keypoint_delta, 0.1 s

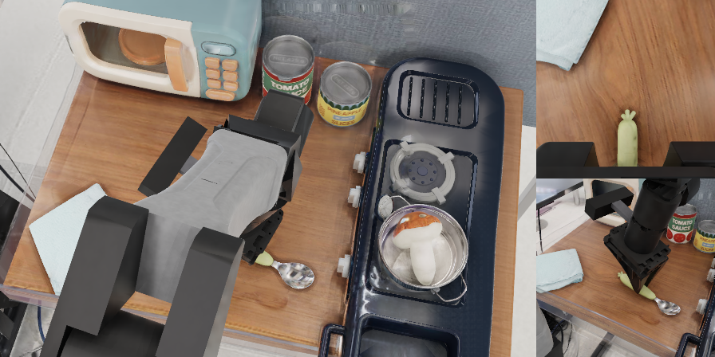R -26 806 306, -31 94 15, 47 2 88, 18. Camera 822, 0 90 44, 100 0 0

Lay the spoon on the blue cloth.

R500471499503501505499501496
